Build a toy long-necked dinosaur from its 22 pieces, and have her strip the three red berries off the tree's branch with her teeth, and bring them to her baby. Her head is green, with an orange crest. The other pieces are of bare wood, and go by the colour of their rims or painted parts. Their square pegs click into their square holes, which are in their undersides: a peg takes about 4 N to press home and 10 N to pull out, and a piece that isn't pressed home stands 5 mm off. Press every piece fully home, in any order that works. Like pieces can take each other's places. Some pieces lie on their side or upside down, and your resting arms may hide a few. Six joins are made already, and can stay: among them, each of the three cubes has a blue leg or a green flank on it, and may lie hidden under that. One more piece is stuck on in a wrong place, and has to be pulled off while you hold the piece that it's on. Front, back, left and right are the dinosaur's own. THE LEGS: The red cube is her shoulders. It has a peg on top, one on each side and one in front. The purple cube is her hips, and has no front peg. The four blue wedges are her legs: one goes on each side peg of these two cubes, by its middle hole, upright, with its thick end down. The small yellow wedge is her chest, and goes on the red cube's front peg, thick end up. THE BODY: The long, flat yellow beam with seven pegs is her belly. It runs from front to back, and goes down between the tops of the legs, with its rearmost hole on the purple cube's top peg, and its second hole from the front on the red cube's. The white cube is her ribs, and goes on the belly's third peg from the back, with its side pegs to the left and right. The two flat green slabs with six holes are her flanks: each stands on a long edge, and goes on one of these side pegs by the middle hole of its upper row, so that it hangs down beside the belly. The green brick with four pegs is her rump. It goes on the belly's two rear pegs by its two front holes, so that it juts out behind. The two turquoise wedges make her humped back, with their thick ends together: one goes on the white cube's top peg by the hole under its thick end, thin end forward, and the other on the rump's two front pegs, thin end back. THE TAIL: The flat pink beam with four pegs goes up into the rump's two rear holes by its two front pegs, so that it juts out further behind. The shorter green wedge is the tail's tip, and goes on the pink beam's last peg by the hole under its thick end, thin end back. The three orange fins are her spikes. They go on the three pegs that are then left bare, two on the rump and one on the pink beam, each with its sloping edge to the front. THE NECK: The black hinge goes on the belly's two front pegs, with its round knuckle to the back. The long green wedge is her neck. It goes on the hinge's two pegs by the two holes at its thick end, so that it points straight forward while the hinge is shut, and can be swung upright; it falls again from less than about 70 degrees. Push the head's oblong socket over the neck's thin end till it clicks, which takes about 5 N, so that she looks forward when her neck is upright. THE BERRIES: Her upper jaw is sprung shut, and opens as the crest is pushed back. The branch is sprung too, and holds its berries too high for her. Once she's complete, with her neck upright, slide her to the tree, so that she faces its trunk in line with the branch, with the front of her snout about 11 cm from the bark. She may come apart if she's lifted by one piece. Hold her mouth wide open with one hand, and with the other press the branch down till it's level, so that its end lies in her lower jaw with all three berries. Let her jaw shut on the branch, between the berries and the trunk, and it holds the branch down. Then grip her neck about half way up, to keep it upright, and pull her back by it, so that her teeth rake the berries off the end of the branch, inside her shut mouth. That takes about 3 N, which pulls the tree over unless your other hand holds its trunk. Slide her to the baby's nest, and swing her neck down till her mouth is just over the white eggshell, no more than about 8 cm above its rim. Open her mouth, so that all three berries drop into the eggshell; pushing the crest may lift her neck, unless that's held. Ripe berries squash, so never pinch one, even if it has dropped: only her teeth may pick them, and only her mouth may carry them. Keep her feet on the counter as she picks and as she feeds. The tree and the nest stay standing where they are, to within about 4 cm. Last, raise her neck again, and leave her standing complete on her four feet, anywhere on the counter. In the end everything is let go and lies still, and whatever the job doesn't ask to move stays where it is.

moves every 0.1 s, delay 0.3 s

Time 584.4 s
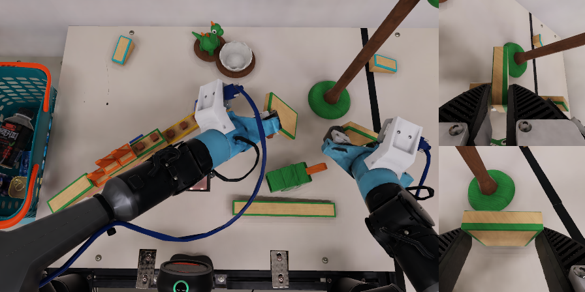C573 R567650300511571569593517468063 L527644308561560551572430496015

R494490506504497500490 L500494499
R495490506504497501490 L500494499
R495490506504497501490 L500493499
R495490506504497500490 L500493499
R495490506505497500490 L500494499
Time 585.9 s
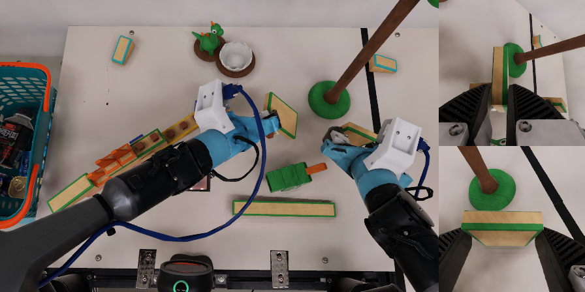C573 R567650300510571569593517468063 L527644308561560551571430497015

R495490506504497500490
R495490506504497500490
R495489507505497500490
R496490507504497500490
R496490506504497500490
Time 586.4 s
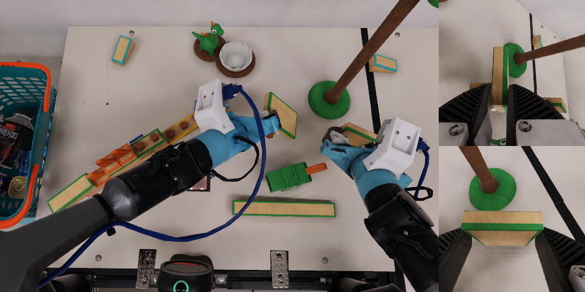C573 R566650300510571569593518468063 L527644308561560551571430497015

R495490506504497500490
R494490506504496500490
R495490506504497500490
R495490506504497500490
R495490506504497501490
R495490506504497500490
R496493505503498500490
R499497502501499500490
R501500500500500500490
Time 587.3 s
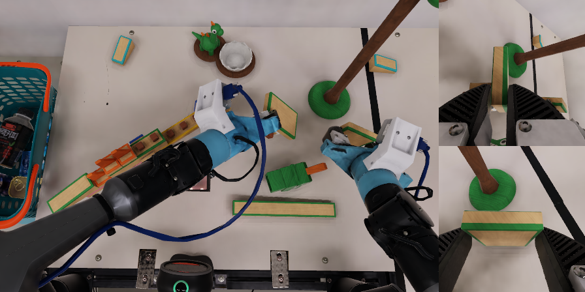C573 R566650300510571570593518468063 L527644308561560551571430497015

hold
R499498501
R498497503
R498496503
R498496503
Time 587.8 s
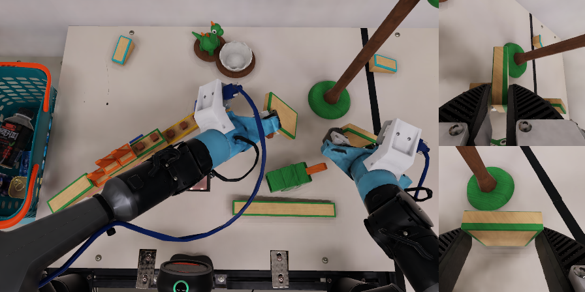C573 R567651299511572569593518467063 L527644308561560551571430497015

R498496503
R497496504
R498496504
R498496504
R498496504
R497496504
R497496504
R498496504
R498496503
R497496504 L497490489498499497490
R498496504 L493480479496497494490
R498496503 L493479477495497493490
R498496504 L491476474493496491490
R498496504 L488475471493496491490
R497496504 L486474468492496491490
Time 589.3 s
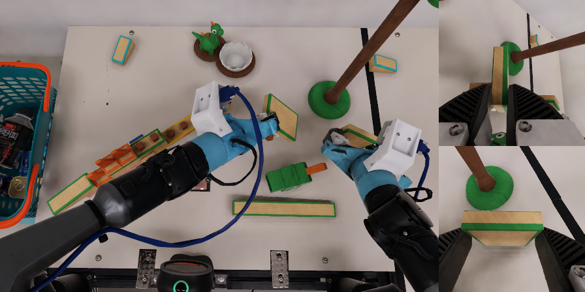C573 R567651299511572569593518467063 L526639304564558551567426500015

R497496504 L490482477493497494490
R498496504 L489482478492496493490
R498496503 L486480475490496491490
R497496504 L483477472489495490490
R498496504 L481474472488495488490
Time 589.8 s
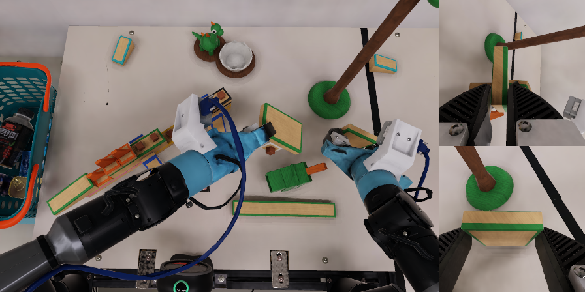C573 R567651299511572569593518467063 L522628295568554550558419508015

R498496503 L480473473487495487490
R498496503 L483481478488496489490
R498496504 L482482479487496489490
R498496504 L478481479485495488490
R497496503 L474482482483495486490
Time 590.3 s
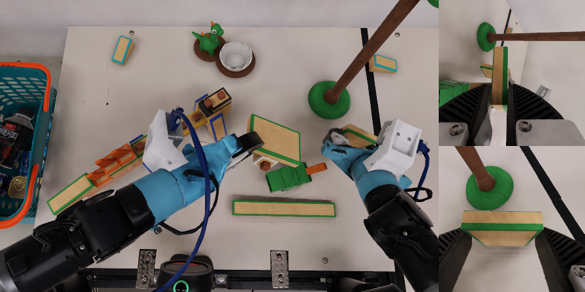C573 R567651299511572569593518467063 L515614285574548547540412526015

R497496504 L473483485482494485490
R498496504 L473488489482494486490
R498496503 L474491491481494486490
R498496503 L474496493481495487490
R498496504 L475499495480495487490
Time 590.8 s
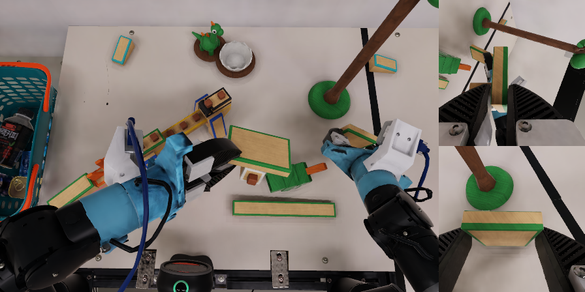C573 R567651299511572569593518467063 L506606280579543545521414546015

R497496504 L477504497480495487490
R497496504 L478507498480495487490
R498496504 L480511499480496487490
R498496503 L481513499480496487490
R497496503 L483516499479496487490
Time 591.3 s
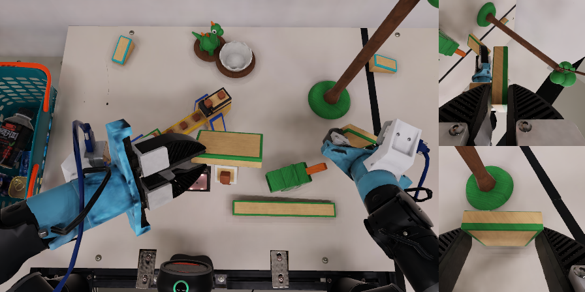C573 R567651299511572569593518467063 L494604280582538543499427568015

R498496504 L485518499479495488490
R498496504 L487522499479495488490
R498496503 L489524499479495488490
R485487504505495503490 L494517497485498491490
R472478505509491507490 L500510495491500495490
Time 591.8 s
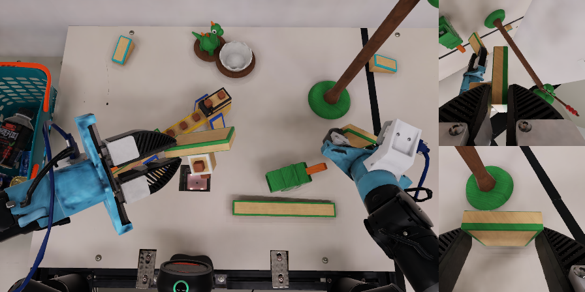C573 R567651299511572569593518467063 L485610284583536543480449583015

R474478505508492506490 L504504494495502497490
R468476505510490508490 L504503495496502498490
R463474503511489510490 L504503495496502498490
R462473503511489511490 L504503495496502498490
R459475499511488512490 L504503495497502498490
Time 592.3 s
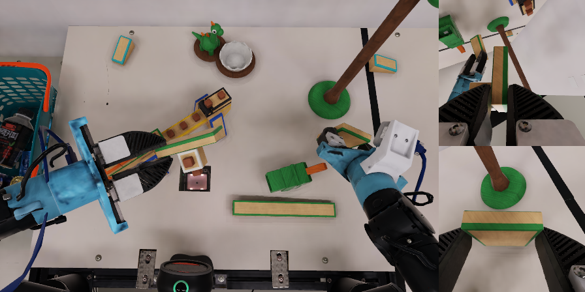C573 R561647299503569572593524472063 L482614285583536543473458587015

R456477496510487513490 L504503495497502498490
R461480496509488512490 L504502496497502498490
R459480494509487513490 L503502496497502498490
R457480490509486514490 L503502496497502498490
R461481491508488513490 L503502496498501498490
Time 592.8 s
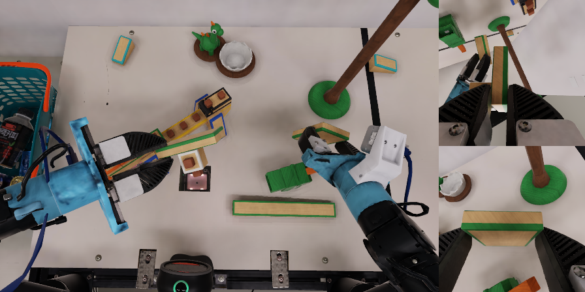C573 R547641297483561577590541487063 L482614285583536542473459587015

R461480488508488514490 L503502497
R460478486508487515490 L502502498
R465479487508488513490 L502501498
R465477485507488515490 L502501498
R463476481507487516490 L502501498
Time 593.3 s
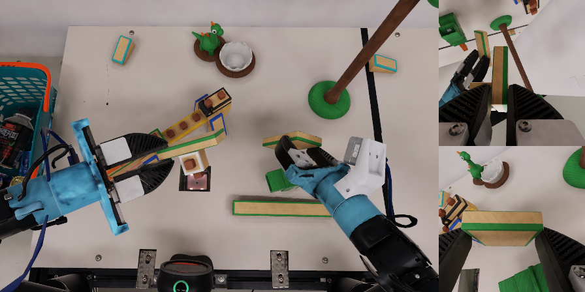C573 R531638291460552576582558503063 L482614284584535541473461588015

R469477484506489515490 L502501498
R469475481506489517490 L502501498
R468473478505487518490 L502501498
R473474480505488515490 L501502498
R473473477505488516490 L501501499
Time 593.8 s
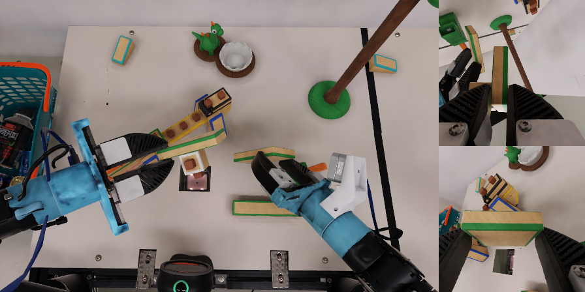C573 R520635283443541571569571514063 L483614284584535541473461588015

R473472473505487517490
R476475476504488515490
R479474477504489515490
R482475478504490514490
R484476478504490513490
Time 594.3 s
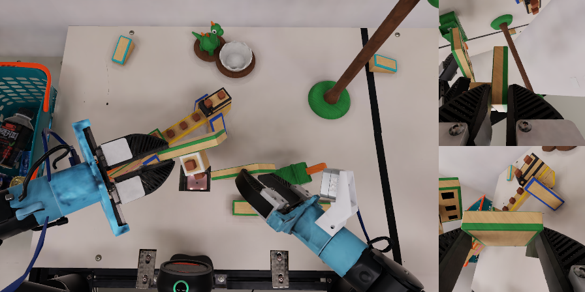C573 R511629274428529563552582523063 L483614284584535541473461588015

R486477481504491512490
R489480486503494510490
R490480489503494509490
R491480491504494508490
R491479492503494508490
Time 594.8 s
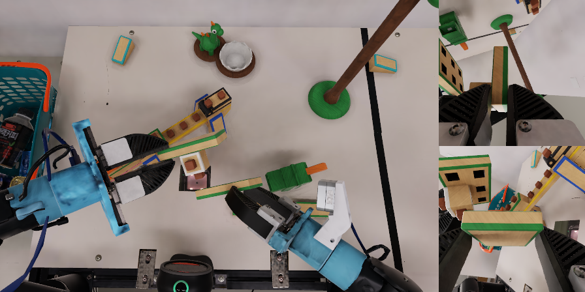C573 R507626268420520556541587527063 L483615284584535541473461588015

R491480492504494508490
R491481492503495508490
R491480493503495508490
R493483495503496506490
R495485495503496505490
